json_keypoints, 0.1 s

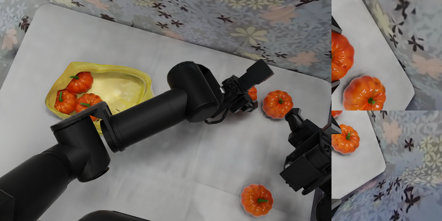R 400 -291 174, 64 -30 -71, -42 -91 0, 95. L 485 -134 48, 49 -41 -77, -64 -77 0, 73. Camera 157 16 850, 25 8 -97, 29 -96 0
{"right": {"points": [323.8, -255.2, 258.8, 424.8, -238.8, 173.6, 376.1, -343.3, 173.9]}, "left": {"points": [426.6, -84.6, 140.0, 455.2, -169.8, 47.8, 515.2, -98.5, 47.6]}}

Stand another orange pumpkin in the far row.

{"right": {"points": [323.8, -255.1, 258.8, 425.0, -238.7, 173.7, 376.0, -343.7, 174.0]}, "left": {"points": [428.6, -85.9, 135.8, 449.8, -180.1, 43.8, 524.5, -91.1, 43.4]}}
